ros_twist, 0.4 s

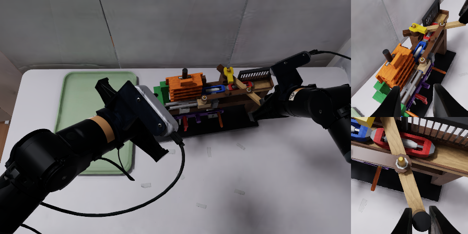R 381 -214 257, 47 19 -86, 41 -91 2, 13. L 299 41 407, 62 -58 -53, -75 -63 -18, 27. Camera 67 12 864, 41 -1 -91, -1 -100 0

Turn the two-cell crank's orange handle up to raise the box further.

right_twist: {linear: {x: 0.009, y: -0.008, z: 0.001}, angular: {x: 0.00, y: 0.00, z: 0.00}}
right_gripper: {position: 0.000}
left_twist: {linear: {x: 0.002, y: 0.002, z: 0.000}, angular: {x: 0.00, y: 0.00, z: 0.00}}
left_gripper: {position: 0.027}
